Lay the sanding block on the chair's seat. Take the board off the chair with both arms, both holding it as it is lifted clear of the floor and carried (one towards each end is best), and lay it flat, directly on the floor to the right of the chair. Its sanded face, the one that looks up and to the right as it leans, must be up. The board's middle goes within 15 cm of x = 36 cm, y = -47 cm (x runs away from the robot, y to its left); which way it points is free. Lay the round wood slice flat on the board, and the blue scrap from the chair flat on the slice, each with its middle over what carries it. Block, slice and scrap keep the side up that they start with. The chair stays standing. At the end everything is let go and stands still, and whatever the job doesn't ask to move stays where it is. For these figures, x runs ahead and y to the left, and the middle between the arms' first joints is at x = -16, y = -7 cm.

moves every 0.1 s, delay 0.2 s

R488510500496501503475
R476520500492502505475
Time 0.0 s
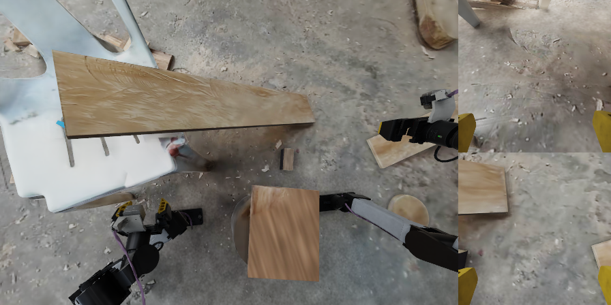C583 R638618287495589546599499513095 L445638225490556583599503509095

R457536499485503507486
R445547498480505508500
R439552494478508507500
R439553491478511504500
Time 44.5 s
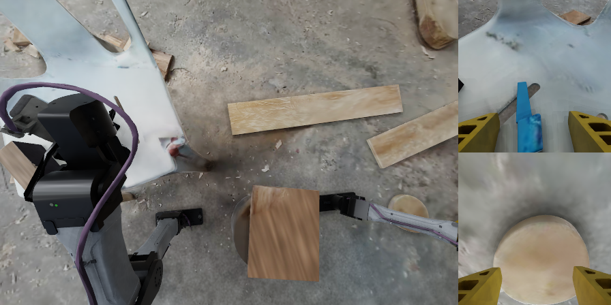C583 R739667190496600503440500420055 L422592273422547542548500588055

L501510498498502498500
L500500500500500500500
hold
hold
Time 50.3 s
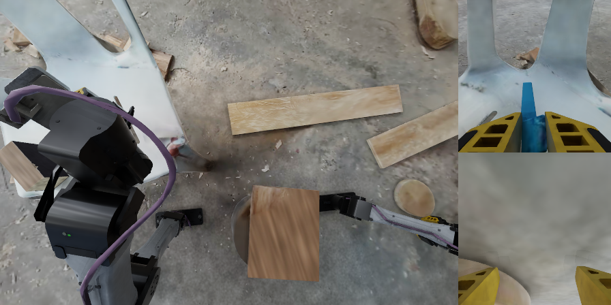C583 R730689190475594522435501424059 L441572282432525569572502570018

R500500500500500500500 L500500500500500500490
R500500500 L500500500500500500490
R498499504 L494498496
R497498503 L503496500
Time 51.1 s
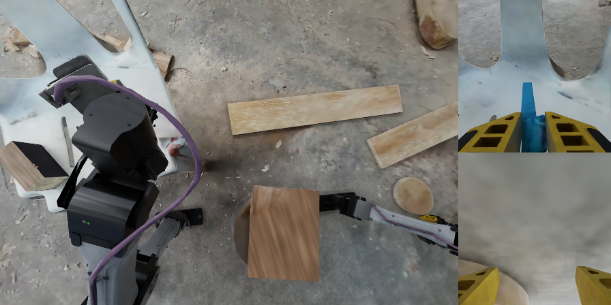C583 R730690190476594524434502425059 L449575287441528576580506560018

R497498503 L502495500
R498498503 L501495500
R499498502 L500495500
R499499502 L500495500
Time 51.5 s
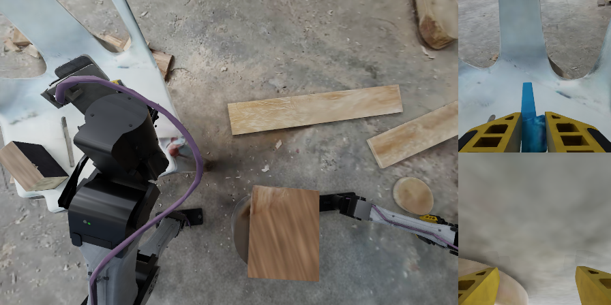C583 R729689190475594524434502425059 L449575287441528576580506559018

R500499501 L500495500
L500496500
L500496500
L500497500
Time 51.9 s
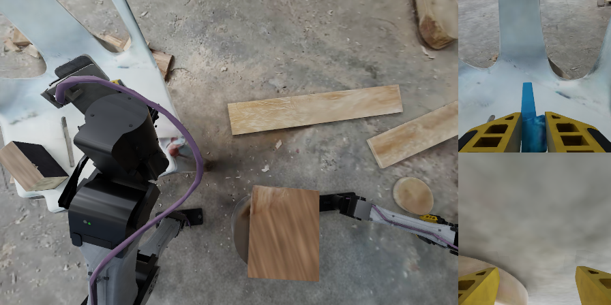C583 R729689191474593524434502425059 L449574287441528576580506560018

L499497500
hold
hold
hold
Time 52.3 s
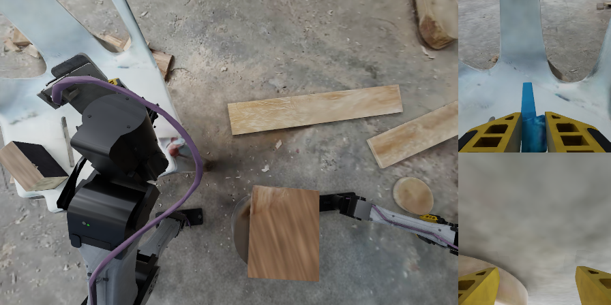C583 R729689191474593524434501425059 L449573287441527577580504560018

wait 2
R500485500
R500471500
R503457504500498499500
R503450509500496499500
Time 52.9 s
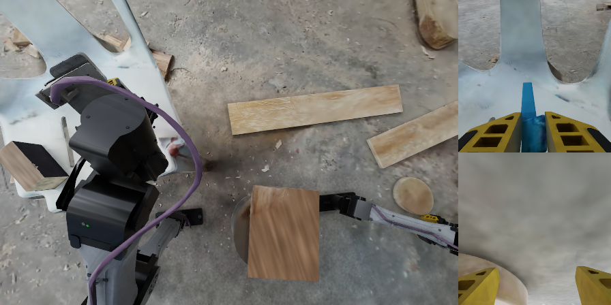C583 R730687190475594524434502425059 L449573287442527577580504560018

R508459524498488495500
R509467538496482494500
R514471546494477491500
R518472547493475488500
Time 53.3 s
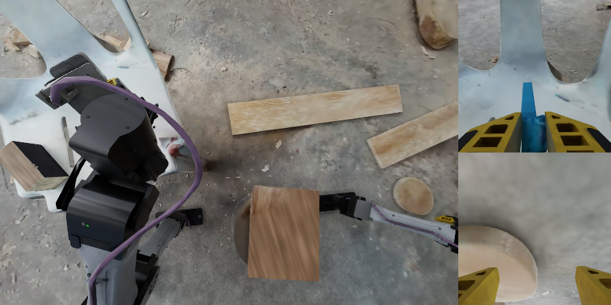C583 R735677195479596519442504419059 L449573287442527577580504560018

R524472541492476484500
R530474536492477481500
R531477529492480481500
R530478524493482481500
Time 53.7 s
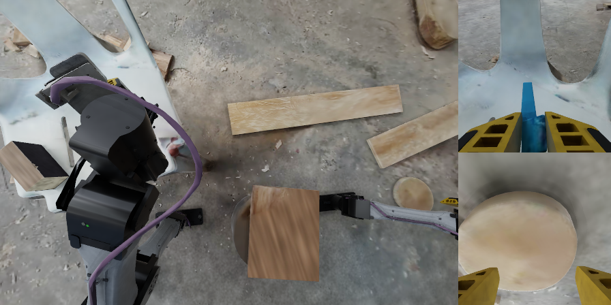C583 R740673212483598508467502406059 L449573287442527577580504560018

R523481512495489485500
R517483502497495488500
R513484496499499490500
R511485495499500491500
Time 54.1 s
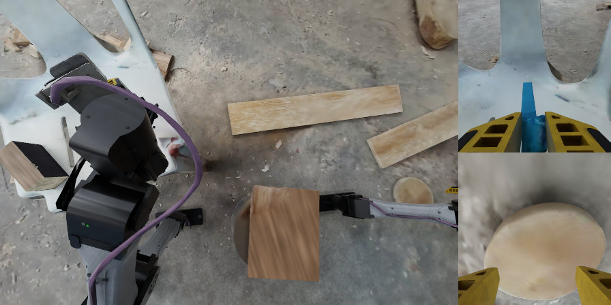C583 R745671220491600502482500402059 L449573287442527577580504560018

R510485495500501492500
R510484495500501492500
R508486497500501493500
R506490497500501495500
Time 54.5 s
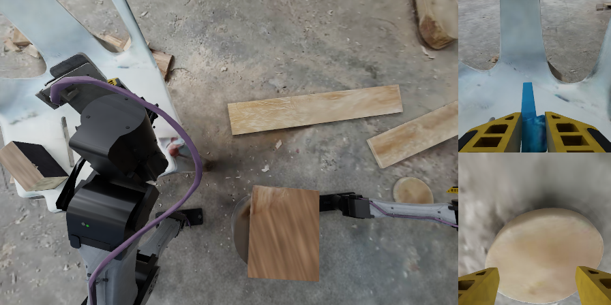C583 R746670220494600501483500401059 L449573287442527577580504560018

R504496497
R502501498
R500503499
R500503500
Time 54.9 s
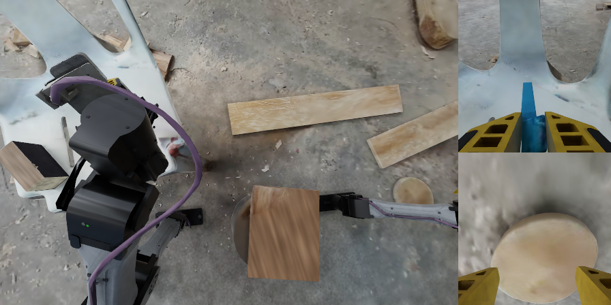C583 R747667219499600501483501402059 L449573287442527577580504560018

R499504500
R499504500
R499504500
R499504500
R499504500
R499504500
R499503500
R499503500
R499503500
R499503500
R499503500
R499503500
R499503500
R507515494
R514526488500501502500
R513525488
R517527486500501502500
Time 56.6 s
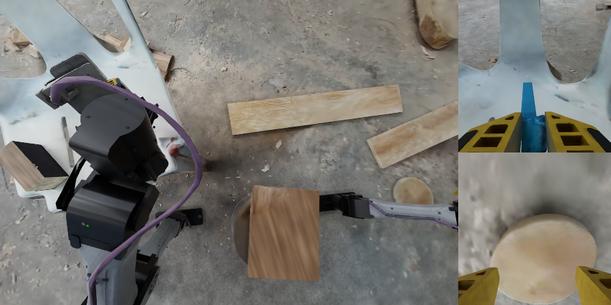C583 R748669218498600501482501402059 L449573287442527577580504560018

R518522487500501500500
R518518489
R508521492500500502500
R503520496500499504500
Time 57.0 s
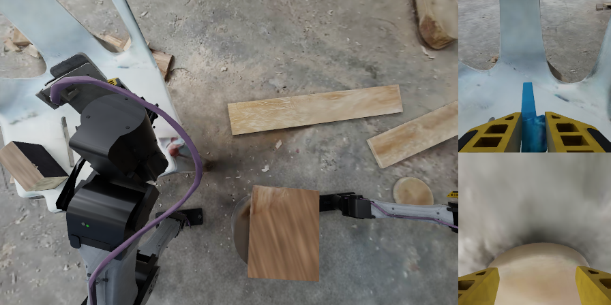C583 R754679213497600501479501402059 L449573287442527577580504560018

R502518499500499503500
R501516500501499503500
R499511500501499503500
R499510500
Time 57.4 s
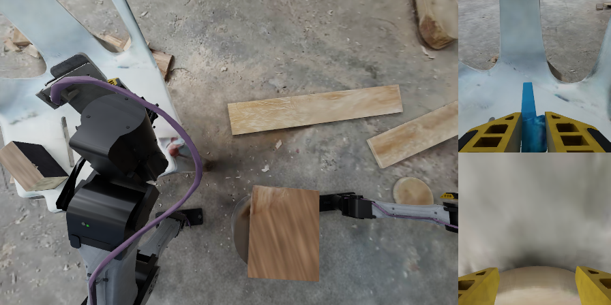C583 R755685212493600501478500402059 L449573287442527577580504560018

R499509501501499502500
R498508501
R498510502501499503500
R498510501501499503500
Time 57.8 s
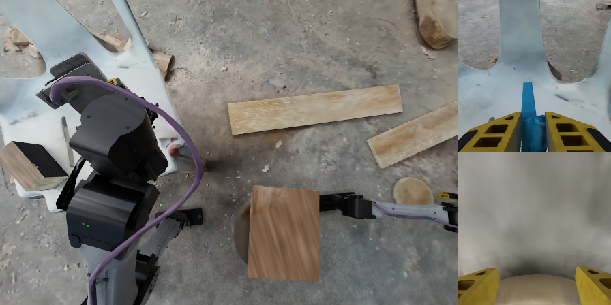C583 R755688212492600501478500402059 L449573287442527577580504560018

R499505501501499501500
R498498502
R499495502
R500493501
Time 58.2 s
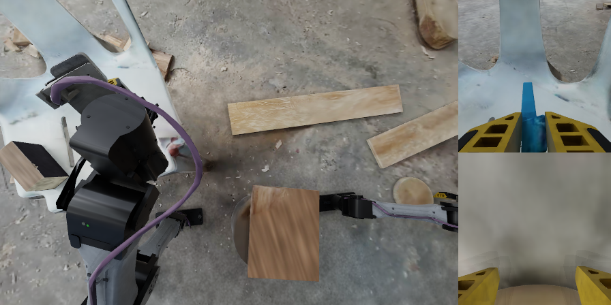C583 R755691212490599501478499402059 L449573287442527577580504560018

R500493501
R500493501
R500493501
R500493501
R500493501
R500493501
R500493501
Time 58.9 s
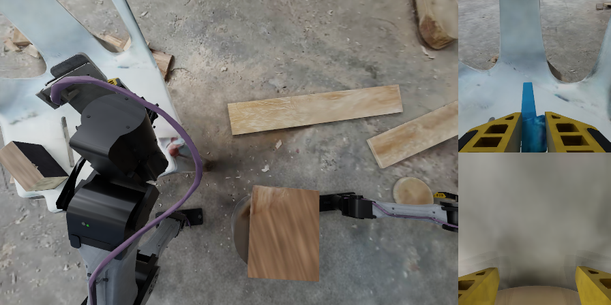C583 R755691212490599502479499402060 L449573287442527577580504560018

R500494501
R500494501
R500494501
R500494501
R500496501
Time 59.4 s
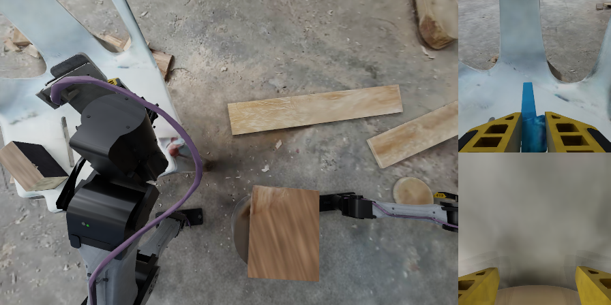C583 R755691212490599502479499402060 L449573287442527577580504560018

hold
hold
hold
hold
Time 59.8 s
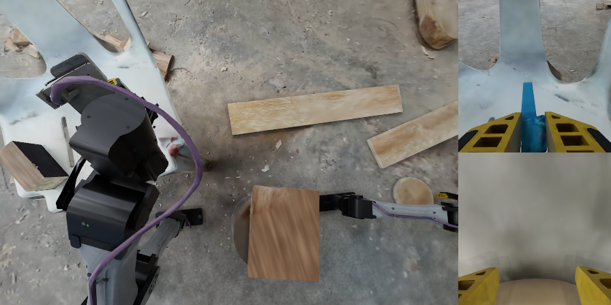C583 R755689212490600502479500402060 L449573287442527577580504560018

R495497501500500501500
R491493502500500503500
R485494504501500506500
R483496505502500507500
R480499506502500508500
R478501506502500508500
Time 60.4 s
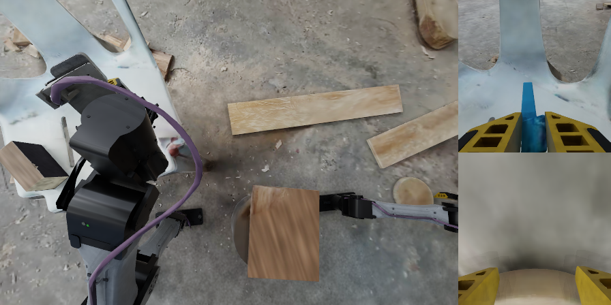C583 R751688212486599502479500402060 L449573287442527577580504560018

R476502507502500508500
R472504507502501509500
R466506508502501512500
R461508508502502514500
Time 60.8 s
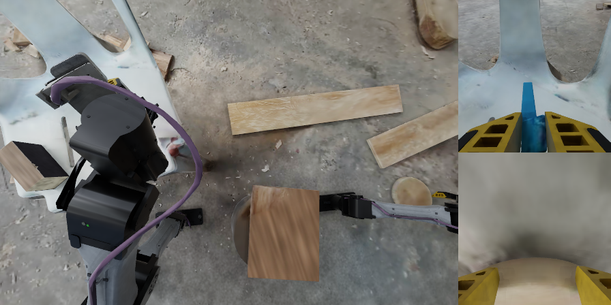C583 R747687213483598505478501402060 L449573287442527577580504559018

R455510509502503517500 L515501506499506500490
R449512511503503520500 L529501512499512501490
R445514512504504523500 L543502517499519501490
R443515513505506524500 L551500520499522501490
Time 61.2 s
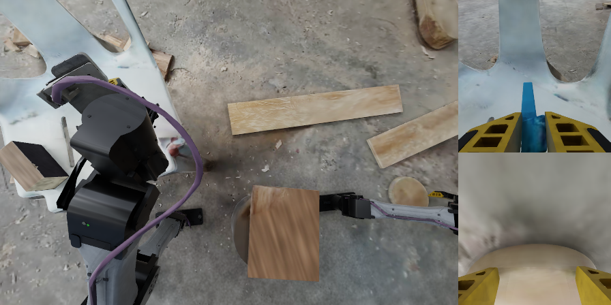C583 R739685214479598506477501403060 L452574288444528578582505557018

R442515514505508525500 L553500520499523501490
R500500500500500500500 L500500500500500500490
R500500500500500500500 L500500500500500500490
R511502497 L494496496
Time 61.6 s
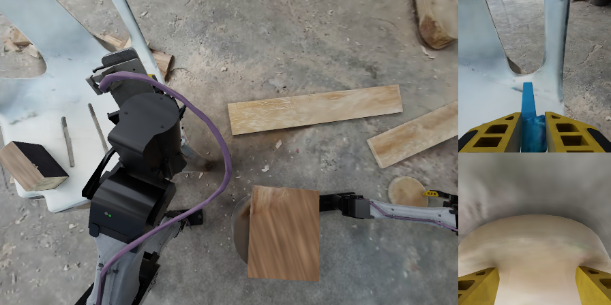C583 R731685216471595510474502403060 L466577293460530587592508539018

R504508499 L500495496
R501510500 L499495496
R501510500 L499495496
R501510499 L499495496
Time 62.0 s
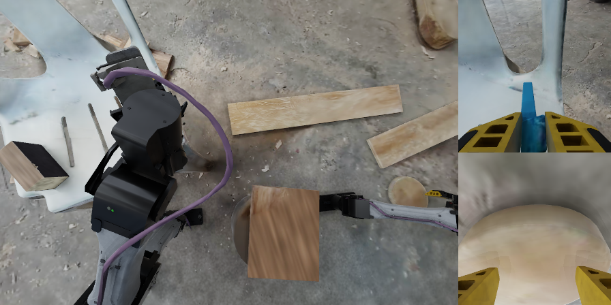C583 R734683216475596510474503403060 L464577293458531585590509542018

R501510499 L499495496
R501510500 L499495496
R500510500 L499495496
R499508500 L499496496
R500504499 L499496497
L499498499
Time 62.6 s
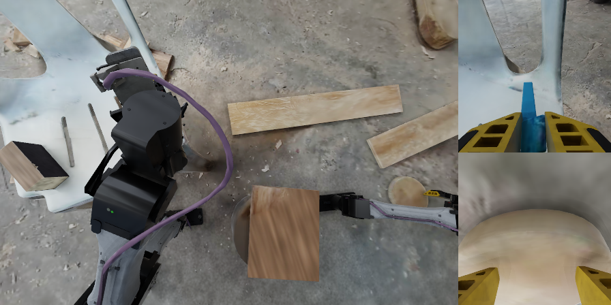C583 R734685216473596510475503403060 L464576293458530586591508542018

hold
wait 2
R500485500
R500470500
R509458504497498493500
